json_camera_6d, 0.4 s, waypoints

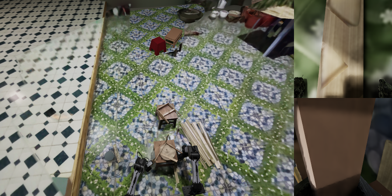R 327 751 1674, -74 55 38, 65 45 61, 35. L 26 835 1722, 48 21 85, 59 65 -49, 79. Camera 1897, 0 -59 -81
{"right": {"position": [0.327, 0.751, 1.674], "rotation": [-0.171, -0.702, 0.692, 0.649, 0.448, 0.615], "gripper": 0.035}, "left": {"position": [0.026, 0.835, 1.722], "rotation": [0.652, -0.734, -0.189, 0.585, 0.646, -0.491], "gripper": 0.079}}

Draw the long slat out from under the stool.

{"right": {"position": [0.314, 0.740, 1.660], "rotation": [-0.146, -0.696, 0.703, 0.554, 0.531, 0.641], "gripper": 0.000}, "left": {"position": [0.026, 0.836, 1.726], "rotation": [0.653, -0.730, -0.201, 0.580, 0.653, -0.487], "gripper": 0.080}}
